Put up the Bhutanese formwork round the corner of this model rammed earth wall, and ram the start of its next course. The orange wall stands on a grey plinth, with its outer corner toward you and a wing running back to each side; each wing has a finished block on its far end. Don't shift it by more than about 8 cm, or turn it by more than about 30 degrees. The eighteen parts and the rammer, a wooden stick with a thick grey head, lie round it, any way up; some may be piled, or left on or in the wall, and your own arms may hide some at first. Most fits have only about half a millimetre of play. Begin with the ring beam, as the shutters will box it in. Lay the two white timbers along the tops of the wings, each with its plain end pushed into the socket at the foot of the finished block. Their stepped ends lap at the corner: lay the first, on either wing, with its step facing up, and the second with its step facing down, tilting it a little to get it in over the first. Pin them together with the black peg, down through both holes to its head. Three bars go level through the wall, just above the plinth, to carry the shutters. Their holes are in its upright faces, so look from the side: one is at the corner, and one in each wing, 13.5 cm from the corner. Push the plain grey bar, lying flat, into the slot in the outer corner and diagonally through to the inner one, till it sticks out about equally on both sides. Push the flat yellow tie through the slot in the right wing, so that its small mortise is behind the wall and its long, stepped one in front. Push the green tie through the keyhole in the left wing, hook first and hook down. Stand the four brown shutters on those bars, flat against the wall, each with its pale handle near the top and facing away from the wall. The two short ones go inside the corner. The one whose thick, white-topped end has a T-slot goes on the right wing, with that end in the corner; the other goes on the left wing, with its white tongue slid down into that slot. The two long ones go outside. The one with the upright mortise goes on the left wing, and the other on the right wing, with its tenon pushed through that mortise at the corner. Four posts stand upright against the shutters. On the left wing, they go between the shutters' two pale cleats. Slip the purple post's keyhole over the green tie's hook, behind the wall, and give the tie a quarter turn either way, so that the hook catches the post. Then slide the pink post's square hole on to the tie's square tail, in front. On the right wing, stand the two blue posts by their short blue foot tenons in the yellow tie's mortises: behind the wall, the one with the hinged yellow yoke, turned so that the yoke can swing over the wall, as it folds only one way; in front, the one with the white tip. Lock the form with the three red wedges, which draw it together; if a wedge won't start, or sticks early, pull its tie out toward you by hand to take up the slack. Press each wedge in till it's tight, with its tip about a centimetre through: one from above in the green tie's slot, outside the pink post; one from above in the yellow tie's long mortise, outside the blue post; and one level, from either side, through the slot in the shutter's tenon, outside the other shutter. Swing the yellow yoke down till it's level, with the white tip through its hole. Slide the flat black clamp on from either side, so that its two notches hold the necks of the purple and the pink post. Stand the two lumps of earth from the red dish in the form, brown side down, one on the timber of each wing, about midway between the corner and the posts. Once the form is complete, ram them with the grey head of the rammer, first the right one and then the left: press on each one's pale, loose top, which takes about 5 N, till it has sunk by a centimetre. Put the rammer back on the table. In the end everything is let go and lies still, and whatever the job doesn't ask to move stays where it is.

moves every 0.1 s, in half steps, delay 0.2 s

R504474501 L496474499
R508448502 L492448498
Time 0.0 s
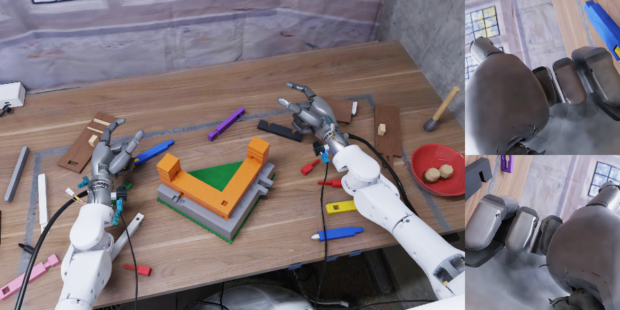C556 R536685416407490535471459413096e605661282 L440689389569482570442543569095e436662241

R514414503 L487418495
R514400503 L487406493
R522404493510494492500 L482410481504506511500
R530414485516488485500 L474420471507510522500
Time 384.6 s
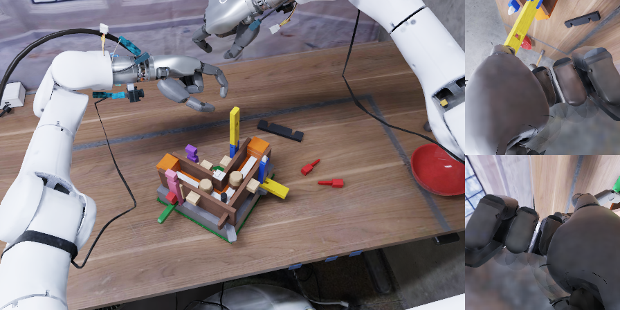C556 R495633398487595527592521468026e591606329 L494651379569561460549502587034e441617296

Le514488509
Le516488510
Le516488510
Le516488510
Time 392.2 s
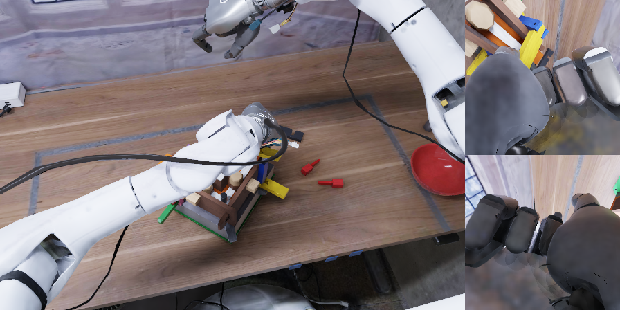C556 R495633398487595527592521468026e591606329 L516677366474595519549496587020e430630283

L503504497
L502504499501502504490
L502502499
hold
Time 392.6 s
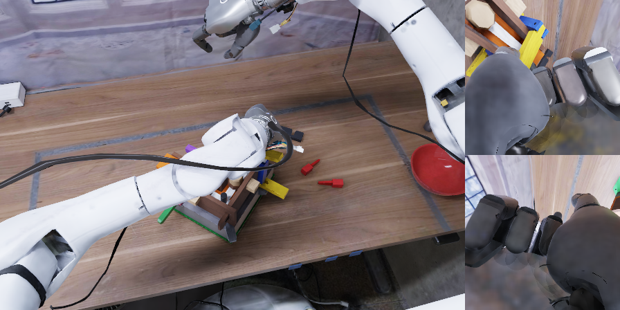C556 R495633398487595527592521468026e591606329 L516677365472594520549496587020e430628284

hold
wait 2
L502504499503500503490
L502504499505500505490
L502504499503500507490
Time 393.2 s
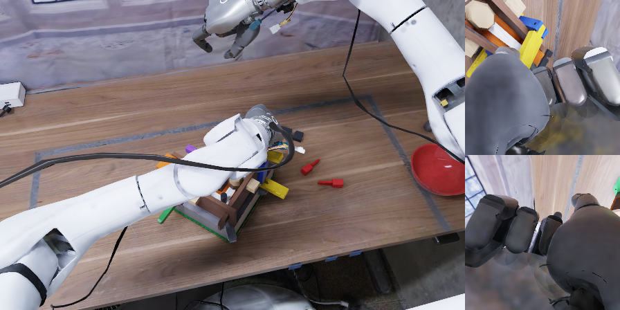C556 R495633398487595527592521468026e591606329 L516678365470593521550496587020e431628285

L502504499503500507490
L502504499503500505490
L502504499503500505490e502486511
L502504499503500505490e501482513
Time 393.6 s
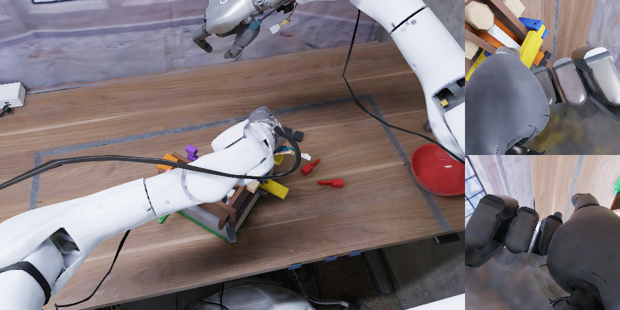C556 R495633398487595527592521468026e591606329 L516678365466591523550496587019e432628285

L502504499504502507490
L502504499504502507490
L502504499503500505490
L502504499503500505490
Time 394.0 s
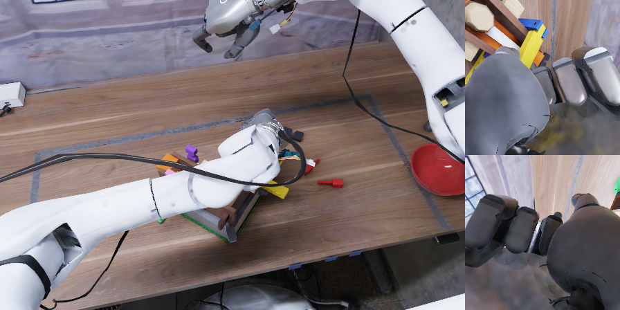C556 R495633398487595527592521468026e591606329 L516679365462589526550496586019e433626287

L502504499503500505490e506486512
L502504499503500505490e505482514
L502504499504500507490
L502504499503500507490
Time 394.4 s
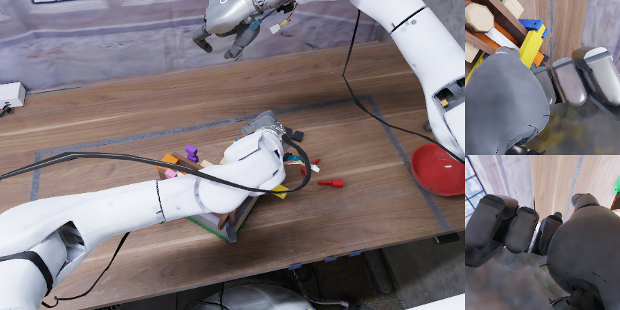C556 R495633398487595527592521468026e591606329 L517680365459587528550496587019e434625288

L502504499503500505490
L502504499503500505490
L502504499503500505490e506484512
L502504499503500505490e506480512
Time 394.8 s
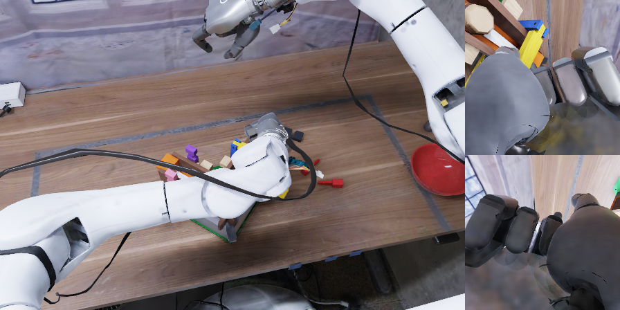C556 R495633398487595527592521468026e591606329 L517680365455584530550496587019e436624290

L502502500503502505490
L502504500503502505490
L502504500503500505490
L502504499503500505490
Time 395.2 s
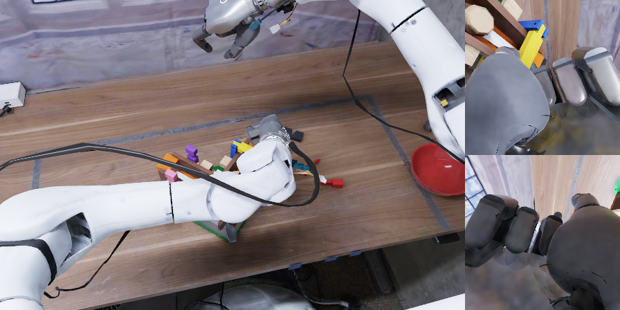C556 R495633398487595527592521468026e591606329 L517681365452582532550496586019e437622292

L502504499503500505490e509484512
L502504499503500505490e509480514
L502504499504502507490
L502504499
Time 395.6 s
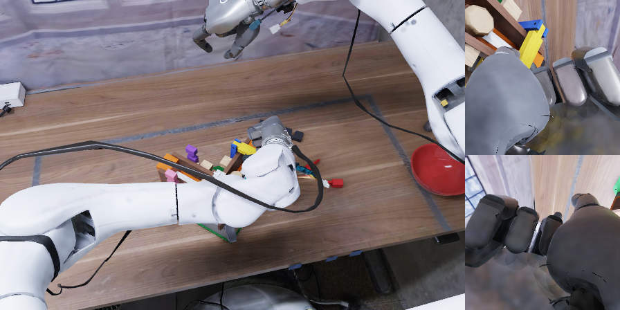C556 R495633398487595527592521468026e591606329 L517681365450580533550496587019e438621293

L502504499
L502504499
L500504498
L500504498
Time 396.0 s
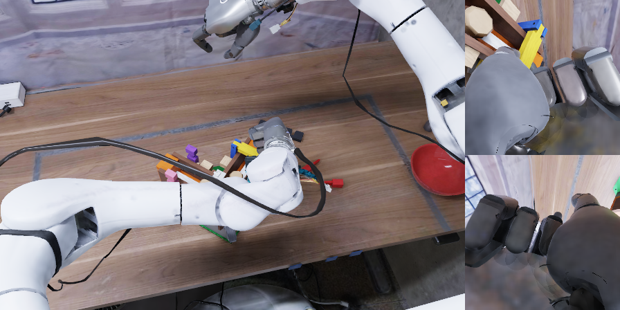C556 R495633398487595527592521468026e591606329 L517681365448578535551495586019e439620294

L502504499
L502504499
L500504498
L500504498
L500504498
L500504498
L500504498
L500504498
L502504499498500500514
L502502499
L502502499498500500507
L499498504
L499496504
L499496504
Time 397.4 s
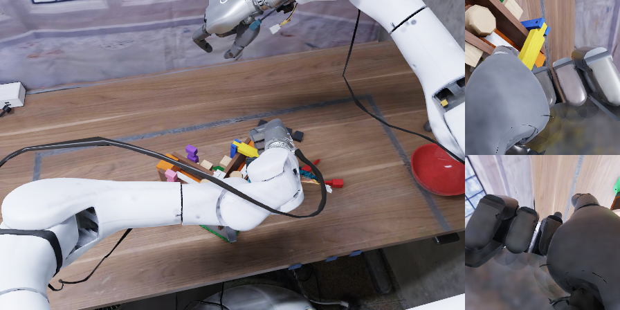C556 R495633398487595527592521468026e591606329 L517682365448578534551497586026e440620294

L500498502
L498496501500500500515
L496494499500500500515
L503484495500500500507e500474510
L510476492e507466516
